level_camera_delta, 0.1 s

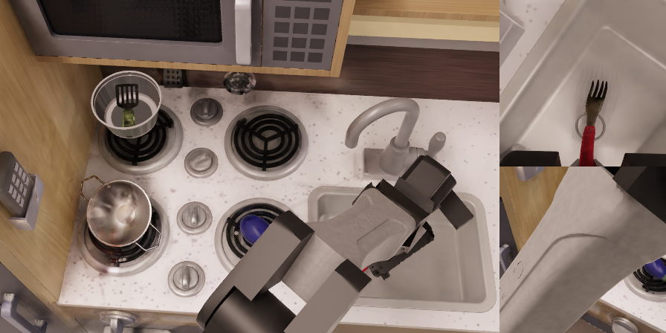R 178 897 321, 22 95 23, 54 8 -84, 14. Camera 870, 0 88 47, 100 0 0

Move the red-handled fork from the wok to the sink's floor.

R494520488496502504486
